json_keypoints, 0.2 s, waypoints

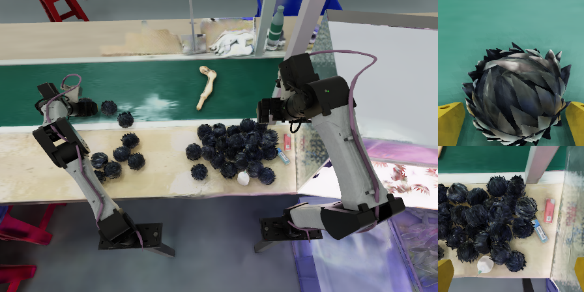R 273 -220 320, 49 1 -87, 0 -100 -1, 94. L 568 571 21, 64 -1 -77, -1 -100 1, 83. Camera -129 -18 865, 49 -2 -87, -5 -100 0
{"right": {"points": [214.8, -221.1, 424.8, 272.9, -163.1, 320.3, 273.2, -277.5, 319.5]}, "left": {"points": [491.1, 572.3, 112.9, 567.3, 519.1, 21.1, 568.1, 622.5, 20.1]}}

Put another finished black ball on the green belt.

{"right": {"points": [214.7, -221.2, 424.9, 272.8, -163.1, 320.3, 273.2, -277.5, 319.6]}, "left": {"points": [489.9, 571.1, 139.1, 565.4, 517.6, 46.8, 566.3, 621.4, 45.8]}}
